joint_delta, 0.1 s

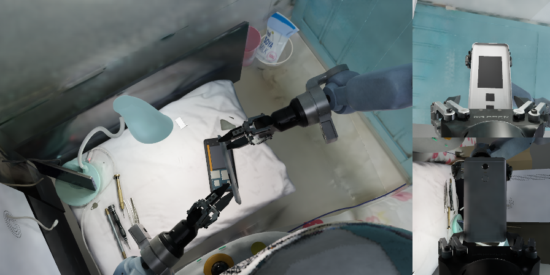R joints -9 44 -89 57 -59 23 70, 363 -140 278, 13 97 -20, 4 19 98, 75. L joints 48 -69 37 -52 -96 24 63, 269 -107 270, 24 -96 17, 7 19 98, 94. Camera 112 40 1305, 26 -14 -95, -47 -88 0

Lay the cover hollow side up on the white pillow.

R499499503500498501499480 L488498515496492492498499
